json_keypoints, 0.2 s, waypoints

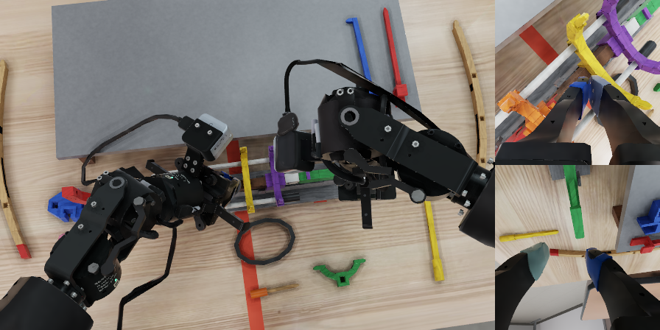R 298 -158 139, 6 -29 -95, 99 -11 10, 35. L 307 11 69, 21 -60 -77, -65 -68 35, 0. Camera 130 14 824, 26 -3 -97, -12 -99 0
{"right": {"points": [290.8, -122.8, 253.1, 271.2, -155.0, 135.9, 325.8, -161.0, 141.4]}, "left": {"points": [281.4, 82.7, 161.6, 300.6, 3.8, 72.7, 313.5, 17.4, 65.7]}}

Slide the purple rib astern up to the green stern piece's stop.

{"right": {"points": [277.6, -130.9, 265.4, 260.9, -142.3, 143.9, 315.3, -151.9, 150.0]}, "left": {"points": [281.3, 82.7, 161.6, 300.6, 3.8, 72.7, 313.5, 17.4, 65.7]}}
